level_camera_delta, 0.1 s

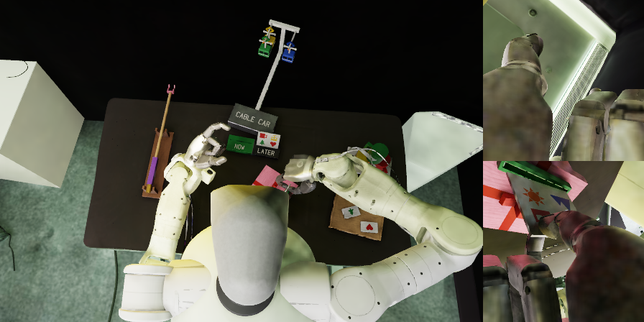R 135 1142 320, -21 95 -24, 73 -1 -69, 0, tips -26 -92 191, -23 -96 191, -16 -76 100, 4 -80 92, 22 -87 79. L -53 948 393, 83 -49 -26, 14 -27 95, 74, tips -45 64 199, -44 152 197, -12 79 98, 5 80 91, 25 86 80. Camera 1310, -1 94 34, 100 1 0

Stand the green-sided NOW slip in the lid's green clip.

R502505500501500500499t500500500i500500500m500500500 L500500500500500500502t500500500i500499500
